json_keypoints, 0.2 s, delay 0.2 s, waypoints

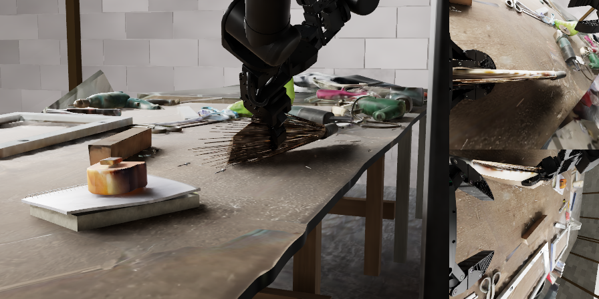R 225 -377 175, 55 61 -57, 81 -57 17, 101. L 186 -89 40, 6 -73 -68, -80 37 -47, 19. Camera -23 1308 243, 21 -96 -16, -98 -21 0
{"right": {"points": [159.2, -450.0, 243.6, 176.3, -343.0, 164.3, 273.7, -411.2, 185.0]}, "left": {"points": [178.0, -1.3, 120.8, 170.1, -82.1, 30.3, 201.4, -96.5, 48.8]}}

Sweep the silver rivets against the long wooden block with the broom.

{"right": {"points": [159.8, -450.4, 243.6, 177.1, -343.6, 164.2, 274.1, -411.3, 185.2]}, "left": {"points": [189.8, -12.5, 121.2, 198.4, -96.6, 35.5, 215.1, -102.2, 45.0]}}
